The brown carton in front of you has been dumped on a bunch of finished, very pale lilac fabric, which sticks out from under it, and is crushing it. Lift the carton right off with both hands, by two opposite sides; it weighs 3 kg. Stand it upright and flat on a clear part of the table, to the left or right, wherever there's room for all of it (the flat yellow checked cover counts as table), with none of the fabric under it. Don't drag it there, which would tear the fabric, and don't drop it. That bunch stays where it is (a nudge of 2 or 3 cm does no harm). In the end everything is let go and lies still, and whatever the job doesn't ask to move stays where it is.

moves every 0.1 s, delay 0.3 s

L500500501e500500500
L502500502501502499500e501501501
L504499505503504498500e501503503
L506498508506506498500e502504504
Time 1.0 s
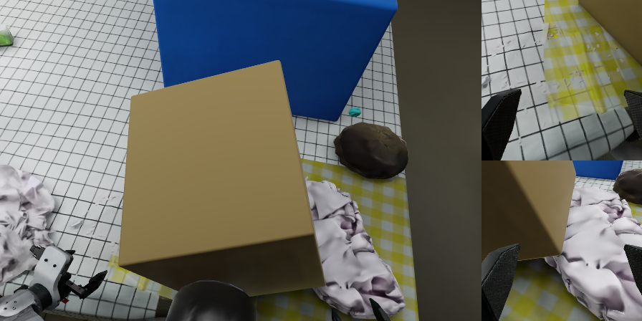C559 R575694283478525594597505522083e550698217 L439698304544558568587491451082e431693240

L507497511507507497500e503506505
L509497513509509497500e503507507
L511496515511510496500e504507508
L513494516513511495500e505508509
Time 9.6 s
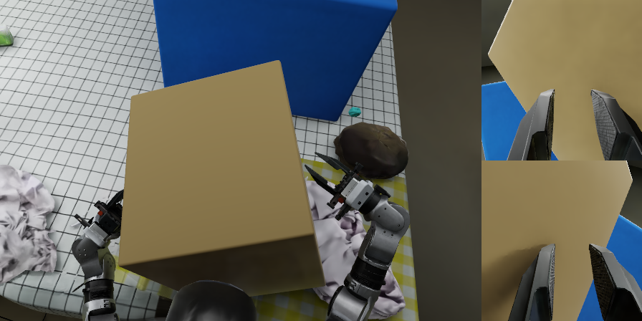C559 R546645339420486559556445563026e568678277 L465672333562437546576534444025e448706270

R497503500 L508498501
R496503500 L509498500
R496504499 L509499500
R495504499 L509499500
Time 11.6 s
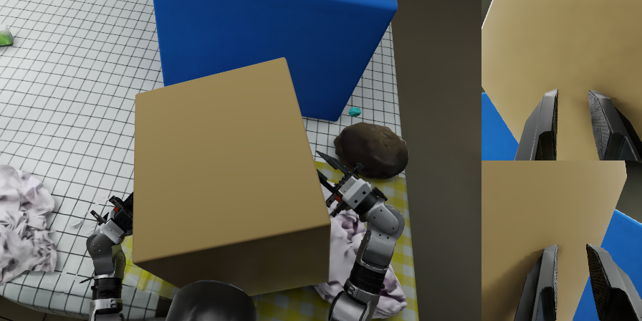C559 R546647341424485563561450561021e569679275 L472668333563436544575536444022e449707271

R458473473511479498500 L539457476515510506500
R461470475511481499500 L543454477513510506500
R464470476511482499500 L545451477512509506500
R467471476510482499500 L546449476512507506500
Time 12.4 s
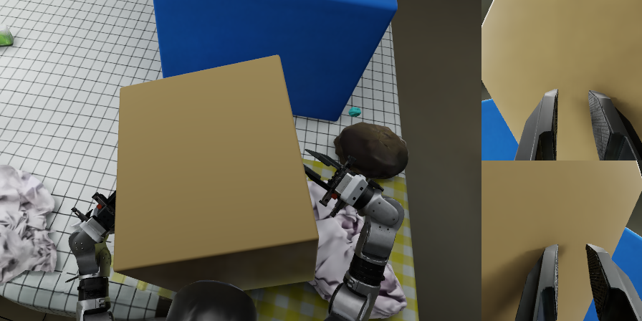C559 R540640338417483553553446566021e568675278 L466662331566436540572538442022e445705271

R472482479509485499500 L547450477513505503500
R472482479509485499500 L548451477513505504500
R472483479509485498500 L548452477513505503500
R473480480509485499500e497491506 L548450476512505504500
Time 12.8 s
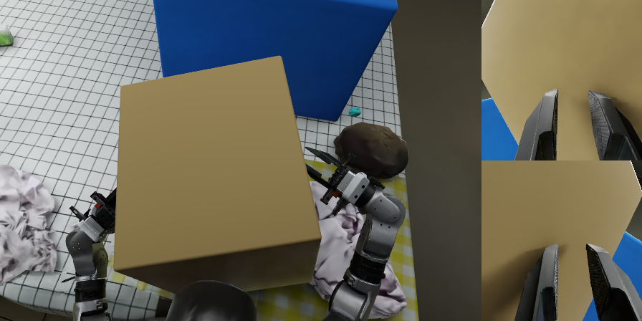C559 R540639338417483552553447566021e568674279 L466661331566437541572538441022e444704270

R473481480509485499500e497491506 L549452476512506504500
R473483480509485499500 L549454476513506504500
R472480479510485499500 L547453475513506505500
R470476478510484499500 L545450475512506506500
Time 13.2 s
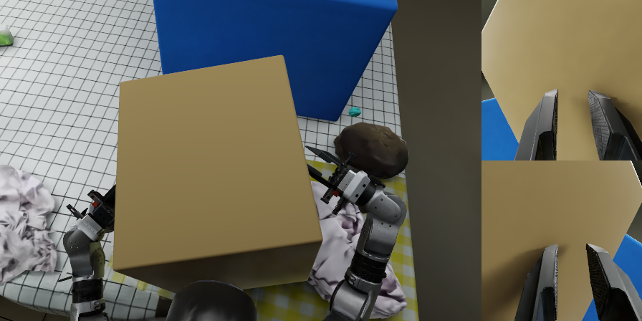C559 R540637338417482552553447566021e568673279 L466658331565438543573536442022e443704270

R469473478511484500500 L543447476511506506500
R470476478511484500500 L544450476511506505500
R469478479510484500500 L543450475511506505500
R468477478510484500500 L541452474511507506500
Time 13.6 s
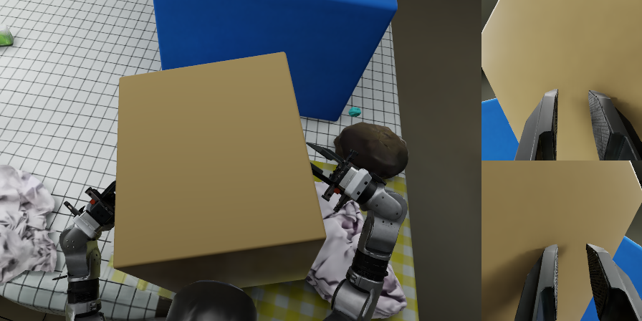C559 R540635338416480551553447566021e568672279 L465654331566440544572537442022e441702270

R465477478511484500500 L538451476511507506500
R463478478511484501500 L535451478510507506500
R461480479511485501500 L533453479510507507500
R460480478512484501500 L531454478511507507500
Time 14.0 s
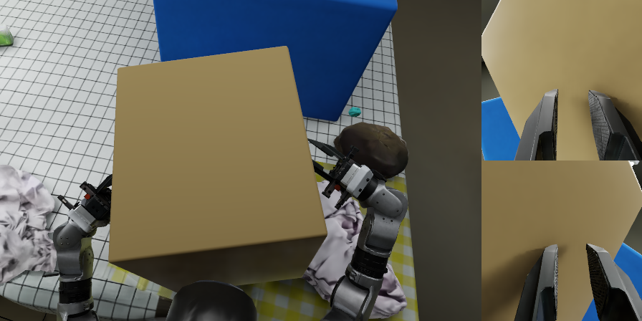C559 R539632339417476550554448566021e567671280 L463649333566443549573535442022e437699271

R458480477512484500500 L530455477511508507500
R457481477512484500500 L528456477511508507500
R456481476513484499500 L527458478511509507500
R455480475514484499500 L526459478511509507500
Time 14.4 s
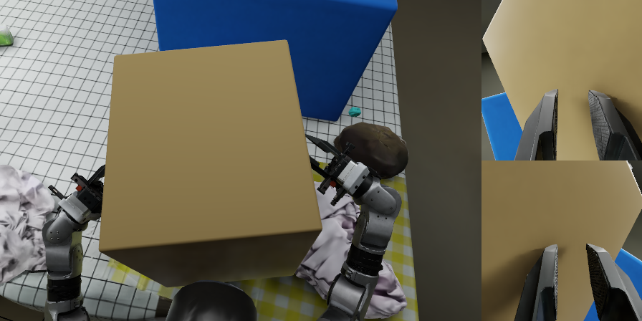C559 R537631340418472550557449565021e566671281 L461646335566447553574534442022e433696272

R455481475514484499500 L525459478512509507500
R455481475513484499500 L524459478512509507500
R454481475513484498500 L523459477512509507500
R454481475513485498500 L522460476512509508500
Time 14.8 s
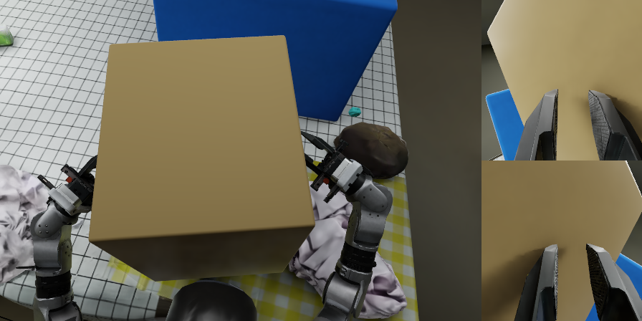C559 R534630341419467549559450564021e564673283 L457642338566451557575533442022e431691273

R453481475514485498500 L521461476512509508500
R453480474514485498500 L519462476512510508500
R452479473514485498500 L519462476512510507500
R452479473514485498500 L517462475513510507500
